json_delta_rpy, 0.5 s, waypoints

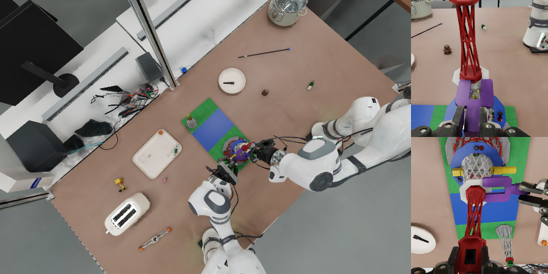R 309 -3 383, 50 -1 -86, 2 100 0, 24. L 303 89 261, 2 -86 -51, -100 -2 -1, 17. Camera 409 205 1181, 10 -9 -99, -68 -74 0

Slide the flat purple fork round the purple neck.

{"right": {"position": {"x": -2.0, "y": 2.6, "z": 0.0}, "rotation": {"roll": 0.3, "pitch": 0.1, "yaw": 0.2}, "grip": 0.00}, "left": {"position": {"x": 5.7, "y": -2.2, "z": 2.5}, "rotation": {"roll": -1.1, "pitch": 0.6, "yaw": 0.3}, "grip": 0.00}}
